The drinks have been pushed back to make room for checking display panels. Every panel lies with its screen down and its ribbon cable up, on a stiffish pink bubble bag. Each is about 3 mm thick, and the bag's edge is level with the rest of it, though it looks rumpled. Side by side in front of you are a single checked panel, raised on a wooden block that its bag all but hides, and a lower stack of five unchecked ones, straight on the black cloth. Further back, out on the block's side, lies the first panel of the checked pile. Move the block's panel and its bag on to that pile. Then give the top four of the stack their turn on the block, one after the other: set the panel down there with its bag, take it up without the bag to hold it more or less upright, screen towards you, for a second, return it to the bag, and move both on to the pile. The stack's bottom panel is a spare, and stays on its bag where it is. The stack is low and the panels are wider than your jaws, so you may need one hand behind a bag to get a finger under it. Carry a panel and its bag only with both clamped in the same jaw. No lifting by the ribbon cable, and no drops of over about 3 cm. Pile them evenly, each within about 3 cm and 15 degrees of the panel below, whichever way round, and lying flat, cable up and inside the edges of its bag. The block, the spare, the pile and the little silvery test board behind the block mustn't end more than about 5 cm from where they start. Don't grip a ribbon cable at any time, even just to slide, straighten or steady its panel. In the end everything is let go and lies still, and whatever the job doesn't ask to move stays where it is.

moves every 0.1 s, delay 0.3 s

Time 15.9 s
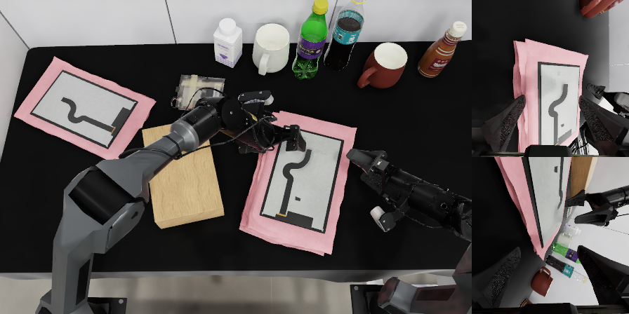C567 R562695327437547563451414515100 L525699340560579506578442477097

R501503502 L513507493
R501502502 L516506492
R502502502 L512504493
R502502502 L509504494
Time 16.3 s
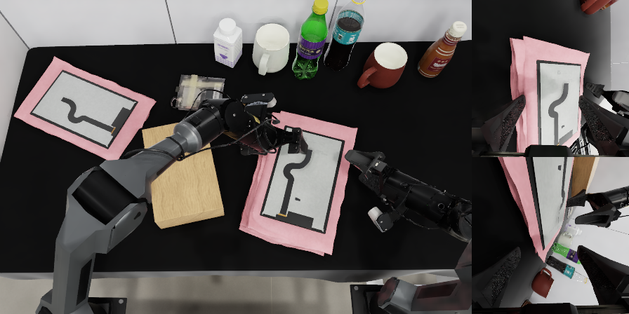C567 R562696328438546563451414515100 L526700339560580506579443476097

R502502501 L506504495
L504504496
L504504496
L504503496
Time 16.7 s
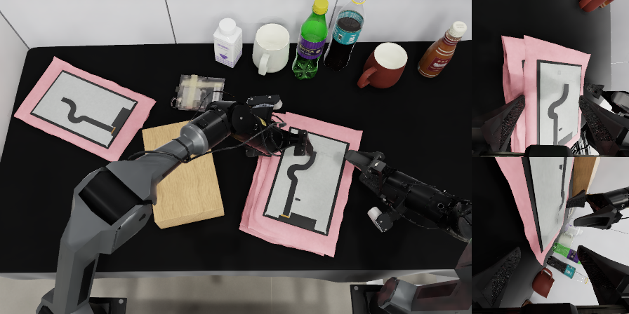C567 R562697328438547563451414516100 L529700339560580506579443476097

L504503496
L503503496
L502503497
L502503497
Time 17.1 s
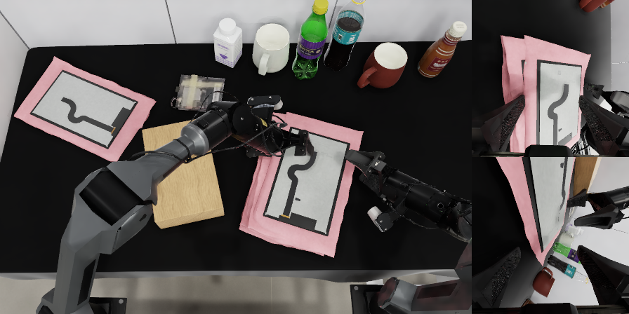C567 R563697328439547563450415516100 L529700338560580506579443476097

L501502497
L501502497
R494500499500502500500 L501502497
R489500497500504500500 L501502497
R487498498501504500500 L500502498
R489495501501503500500 L500502498
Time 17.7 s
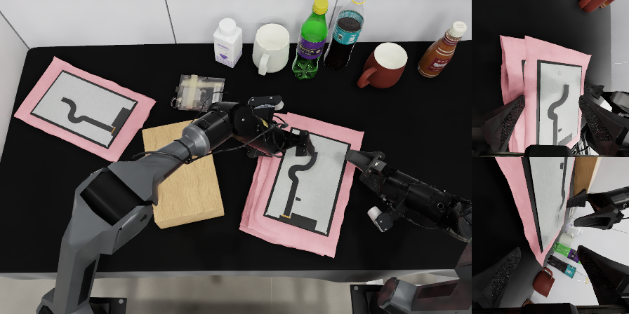C567 R562697328439547563451415516100 L530700338560580507579443476097

R494491503 L500502498
R497488503 L500502498
R499489502501501500486 L500502498
R500491502501500499486 L500502498
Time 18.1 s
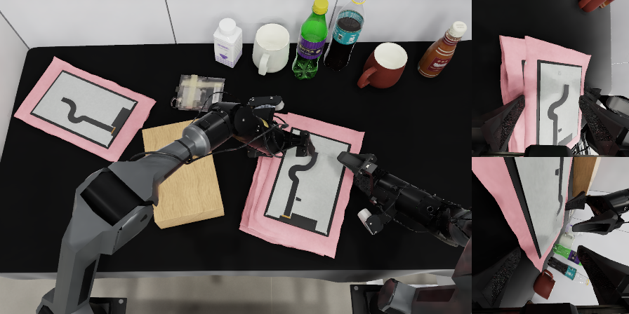C567 R558697327440548565451415518100 L530700338560580507579443476097

R495493503502499501477 L500502498
R490493505503499503483 L500501498
R486494506504498504473 L500502498
R484496507504499505481 L500502498
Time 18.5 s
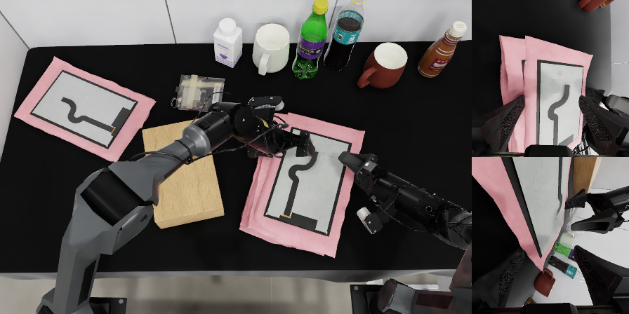C567 R559697327443550565450416521080 L530700338560580507579443476097

R484496506504499506472 L500501498
R485495505504499507481 L500501498
R489490504505499507472 L500501498
R492486502505499507481 L500501498
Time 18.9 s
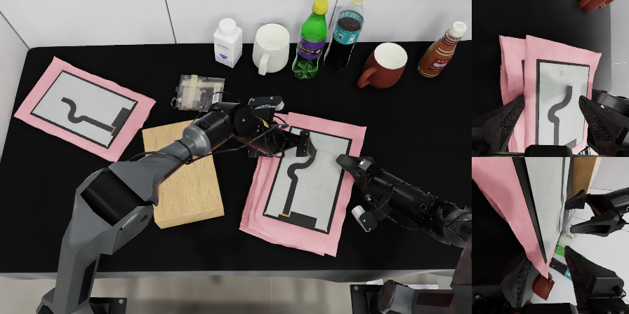C567 R555697329442548566452415519044 L530701338560580507579443476097

R492481502505498508474 L495497500
R493480502504498508483 L489492502
R494483502503499505491 L484481504
R496488501501499500494 L478470507
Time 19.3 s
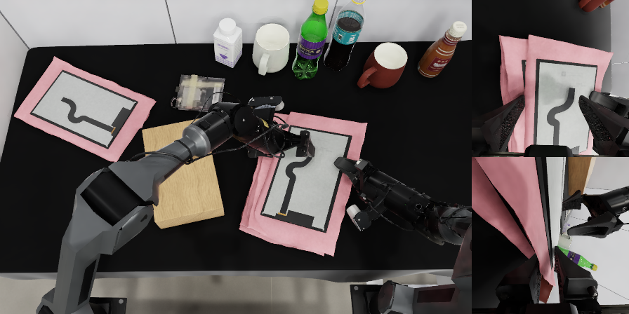C567 R553695329439541567458411517011 L530701338560580507579443476097

R497489502501499500495 L480472507
R499491503501499500495 L484475509
R499491503 L489480514503498498500
R499491503 L489483515504498498500
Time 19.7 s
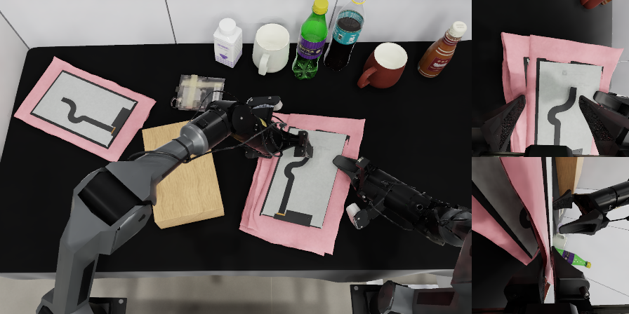C567 R551693329437539567461410516007 L527698336559581502579443477097

R499492503 L489483515504498499500
R499492503 L490483515504498499500
R499492503 L492486513504499499500
R499493502 L494491509
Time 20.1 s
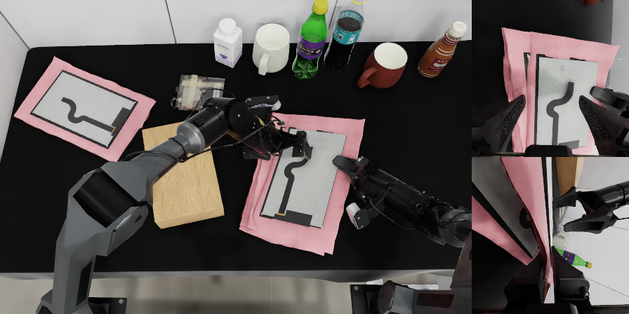C567 R552692329437540567461410517006 L527697336559581502579443478097

R499495502 L497497504
R499497501
R499498501
R500498501
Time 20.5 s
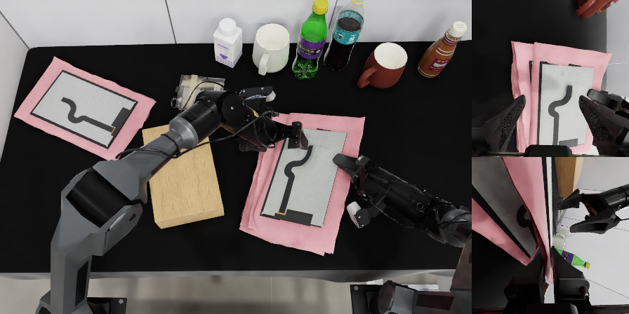C567 R551691330437539567460410515006 L525693340560580505579443478097

R500498501
R500498501
hold
hold
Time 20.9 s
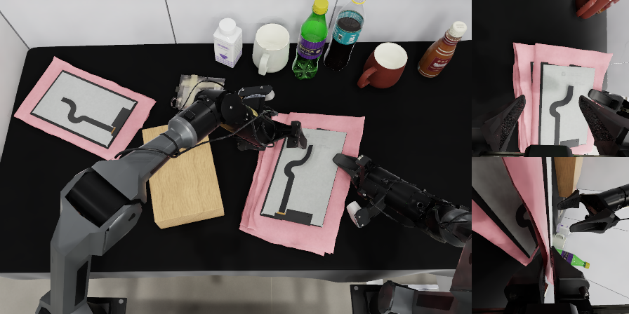C567 R551691330437539567460409515006 L524693340559580505579443477097

hold
hold
hold
L492488505505499500495
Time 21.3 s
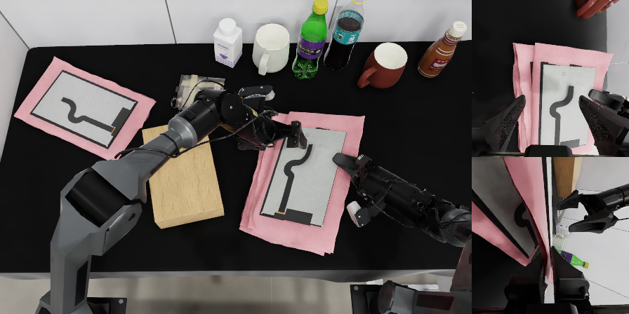C567 R551691330436538567461409515006 L524693340559580505579443477097

L483475510511499499495
R499494500 L463467522523500503491
R498488500 L446465534533500507493
R491477501500499500495 L433471540538501512489
R484472501499497499495 L427477540540502515492
R470471503498494499495 L427481534539505518490
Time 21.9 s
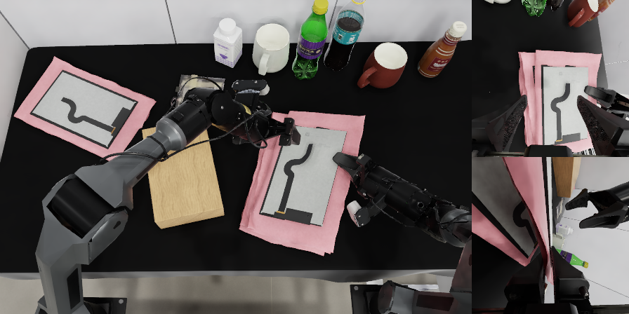C567 R551688330436537568462409514006 L516684343558579519580451465088

R460473505498493499495 L428483529539506520493
R453480507498492498495 L429483524538508523489
R451484509499492498495 L430483520537509524492
R450489511499493498495 L433483515535510526490
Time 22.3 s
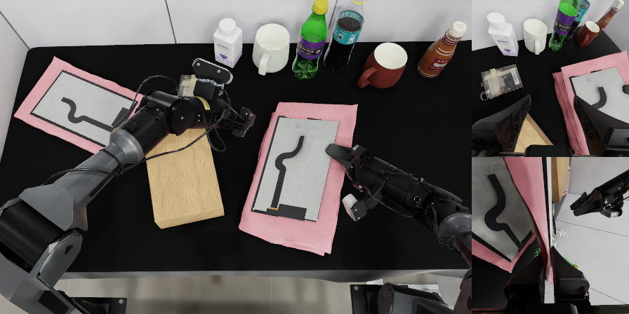C567 R541678331431536562461408511006 L492676353544575550583487446074

R448492513499493499495 L435484511534511526493
R448498514498493499495 L439485506533512528490
R447500514498493499495 L442486502531513529493
R447502514499493499495 L447488497529514530489
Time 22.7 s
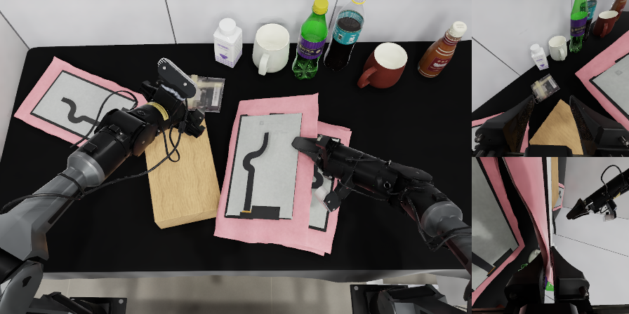C567 R525673331424537554459409505006 L472672357532564569575527440063

R446503514499492499495 L450490494528515531492
R446506514500492498495 L455495491526516532489
R446507514500492498495 L458498488524517533493
R446510513500492498495 L463503484521518533491
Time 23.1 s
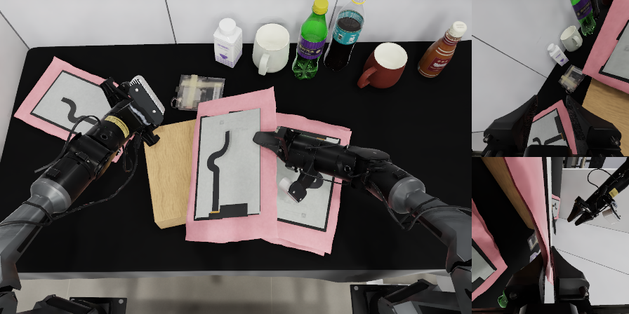C567 R504673334417537542459409501006 L451667356524547585545572447048

R447511513500492499495 L466508480518520534494
R452513511500493499495 L472515475515522534500
R456515510500493498495 L475521471513524534500
R467517508500495498495 L481531464509529531500
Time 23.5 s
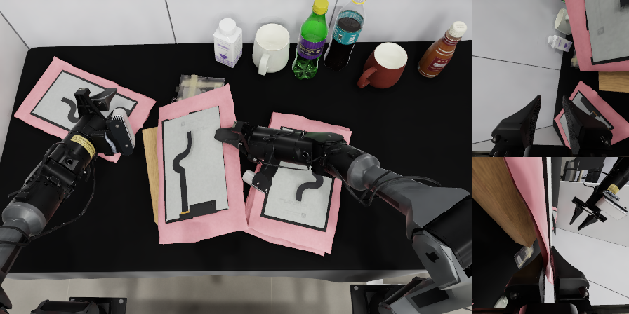C567 R484676336413538532459409496006 L436667351525536590503592462036

R475519507501496498495 L485539459506532528500
R487518506 L495548457500534518500
R494516504 L503554456495535509500
R499511504502501499514 L511548466491527499500
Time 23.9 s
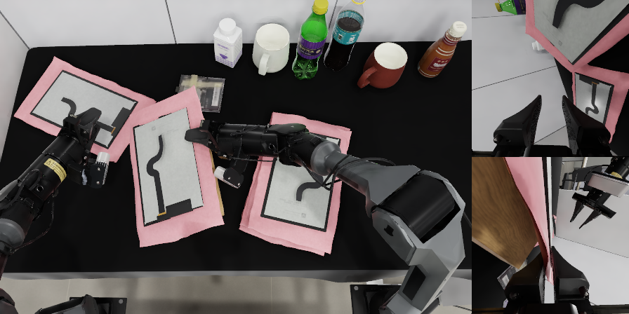C567 R472682338411539524459409494006 L427674341536537585458588479036

R500508503502501499513 L515540476490520494500
R501508502501501498525 L511524487493510493500
R503514502502501495517 L506511494496504495500
R503517502502501493515 L503503497498501496500
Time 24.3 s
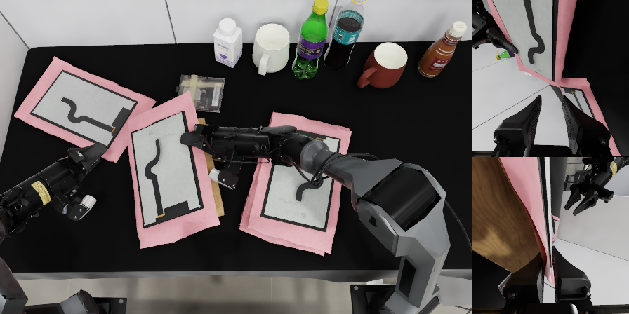C567 R470685339411538524459409493017 L429689330558546567446583489036

R504520502502501492507 L501502498498500496500
R508514503502501493521 L501502498498500496500
R513508504502501494518 L501502499498500496500
R521503505502501494528 L501501499498500497500
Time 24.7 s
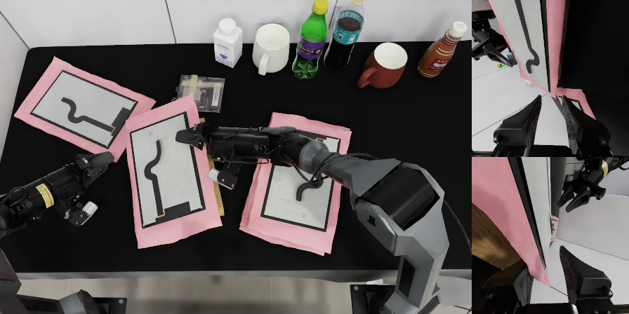C567 R470686339411539524459409493040 L430692329561546564447584490036

R528498506501501495519
R533492507501501495527
R534487506501501496519
R517492496502502493513
